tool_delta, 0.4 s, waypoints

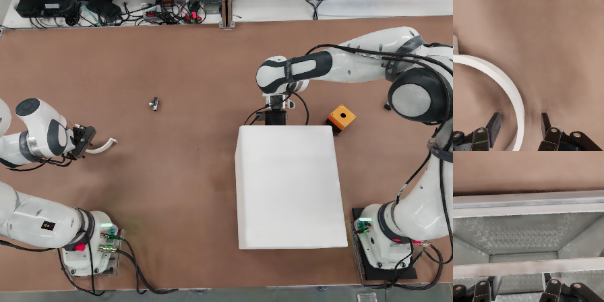R 166 936 333, 3 50 -87, 100 -1 3, 50. L -601 1020 400, -1 100 0, -34 0 -94, 50. Camera 1038, -2 93 36, 100 2 0

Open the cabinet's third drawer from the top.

R503500498500500500501 L502501499500501501499
